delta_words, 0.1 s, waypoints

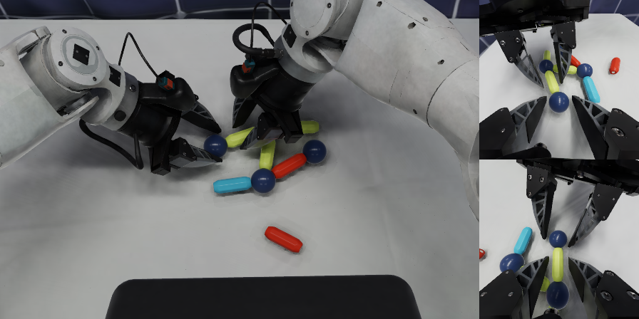R -6 825 475, -47 87 -17, -36 -1 93, 33. L -56 827 457, 70 72 0, 0 0 -100, 44. Camera 854, -2 89 46, 100 2 0

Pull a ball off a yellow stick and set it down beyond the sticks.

R left 1 down 6 near 1 tipaway 0 close 27 L right 2 down 5 tipaway 0 close 22
